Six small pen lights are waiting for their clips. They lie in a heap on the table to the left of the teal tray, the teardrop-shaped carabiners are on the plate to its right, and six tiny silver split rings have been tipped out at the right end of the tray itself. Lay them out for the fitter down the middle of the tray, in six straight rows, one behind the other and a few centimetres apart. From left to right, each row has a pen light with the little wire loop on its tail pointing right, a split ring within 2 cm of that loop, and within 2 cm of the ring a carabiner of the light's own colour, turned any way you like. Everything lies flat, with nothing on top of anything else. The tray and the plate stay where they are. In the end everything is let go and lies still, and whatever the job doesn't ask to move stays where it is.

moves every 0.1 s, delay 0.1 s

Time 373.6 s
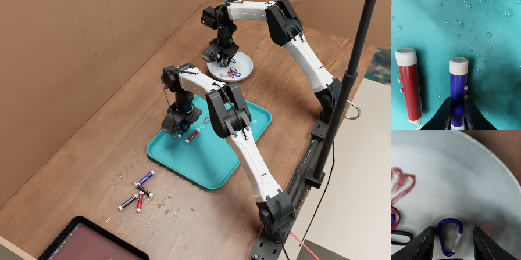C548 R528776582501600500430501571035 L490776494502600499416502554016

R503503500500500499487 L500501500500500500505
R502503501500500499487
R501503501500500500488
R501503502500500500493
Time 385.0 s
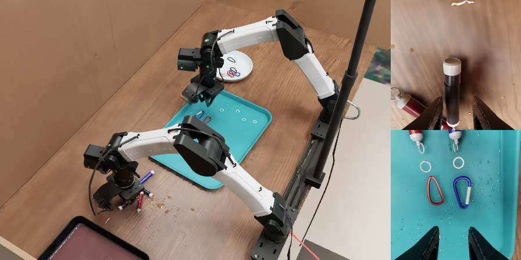C548 R512764515499600500433499574029 L448776423500600500432500573028

R520485521501521504500 L506505498
R513487518501523505500 L506505498
R509502513501525503500 L503502499
R506513510500526502500
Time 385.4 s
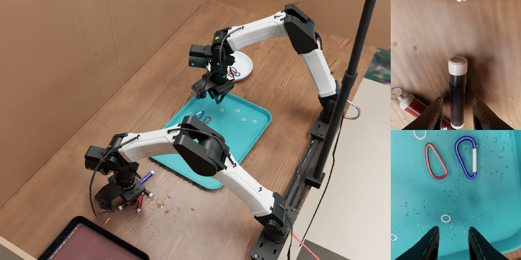C548 R519765519498600500447499585029 L449777422502600500432502573028

R502510508500521502500
R505510506500517499500
R505510505500513498500
R507513504500511497500
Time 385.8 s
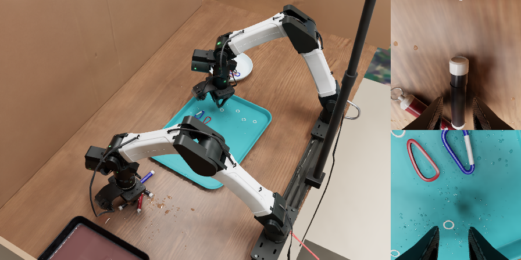C548 R520770519499600500460499592029 L449777422502600500432502573028

R506514504500509497500
R506513503500508497500
R505510503501506498500
R505508503501505499500
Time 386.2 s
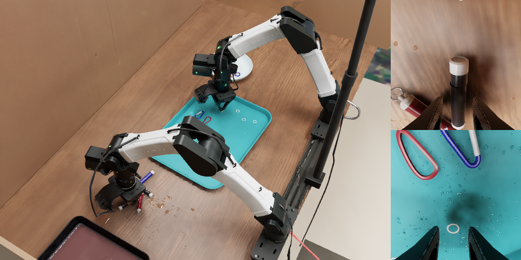C548 R522774519501600500464501593029 L449777422502600500432502573028

R505508503501504499500
R505507504501504499500
R504506504501504499500
R502503504501504500500
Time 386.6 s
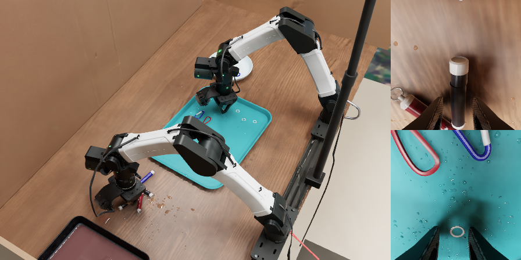C548 R524776519502600499465501594029 L449777422502600500432502573028

R502502504501504500500
R502503504501504500500
R502503504501504499500
R502502504501504499500
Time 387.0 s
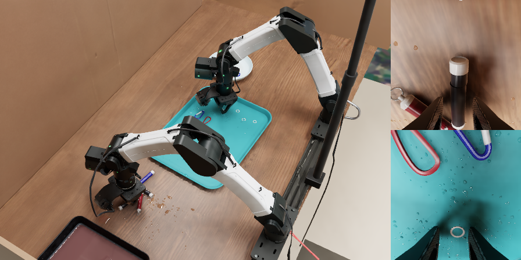C548 R524776519501600499465501594029 L449777422502600500432502573028

R502502504501504499500
R502502504501504499500
R502503504501504499500
R502502504501504499494 L500500499500500500494
R502502504501504499494 L500500499500500500494
R502503505501503499487 L500500500500500500487
R502502505502503499487 L500500499500500500487
R502502506502503499490 L500500499500500500491
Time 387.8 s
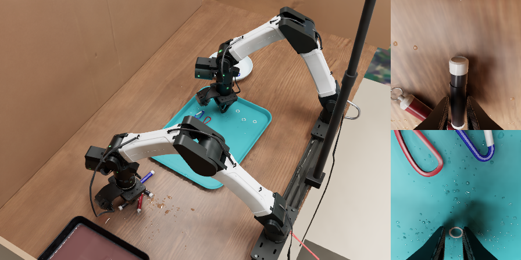C548 R524776518501600497465503594013 L449777422502600500432501573012

R502503507503503499495
R502503507503503499500
R502503507503503499500
R502503507503503499505
R502502507503503499500
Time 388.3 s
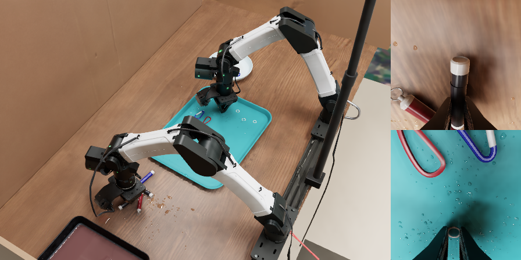C548 R524776518501600497465503594012 L449777422502600500432501573012

R502503507503503499500
R502503506503503499500
R502502506503503499500
R502503507503503499500
R502503507503503499500
R502503506503502499500
R502502506503502499500
R494482508503502503500 L493480502501500504500
R486461510504503507500 L486459504502499508500
R483454505504505508500 L486445504502499508500
R477449500504507510500 L482432507503499510500
R473457487504510510500 L484435510504499512495
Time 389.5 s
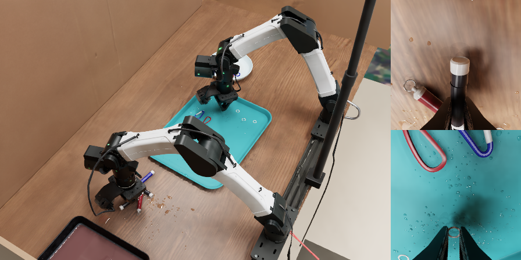C548 R523771518501600498468503595012 L450771421506600499432505573012

R472468474503512508500 L487443512504498512504
R477476474502510506500 L491456512503498510500
R477482472501511505500 L493466515503498508500
R478489471501512503500 L496470517503498508500
